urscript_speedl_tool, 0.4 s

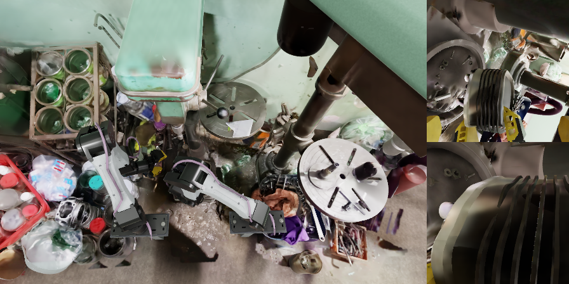R -76 1104 371, 6 65 76, 16 -76 63, 66. L -236 1026 416, 73 54 42, 37 -83 42, 82. Camera 1289, 1 89 46, 100 -1 0

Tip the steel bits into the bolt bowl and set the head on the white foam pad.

speedl(in_tool([-0.012, -0.013, -0.021, -0.32, 0.28, 0.52]), a=5) # right
rq_move(190) # right
speedl(in_tool([0.001, -0.005, -0.001, 0.01, 0.01, -0.01]), a=5) # left
rq_move(32) # left
